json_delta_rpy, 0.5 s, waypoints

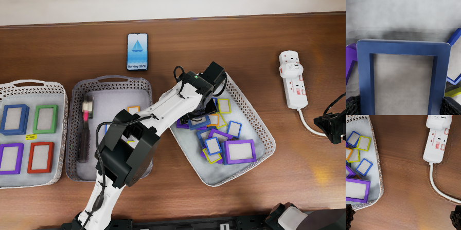R 241 -373 262, 53 23 -82, 25 -96 -11, 88. L 353 -56 42, 13 -7 -99, 26 -96 10, 66. Camera 16 28 905, 36 -1 -93, -4 -100 -1

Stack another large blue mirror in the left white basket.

{"right": {"position": {"x": 0.1, "y": 0.0, "z": 0.0}, "rotation": {"roll": -0.1, "pitch": 0.0, "yaw": 0.0}}, "left": {"position": {"x": -3.6, "y": 8.0, "z": 58.0}, "rotation": {"roll": -2.0, "pitch": -2.5, "yaw": -0.3}, "grip": 0.28}}
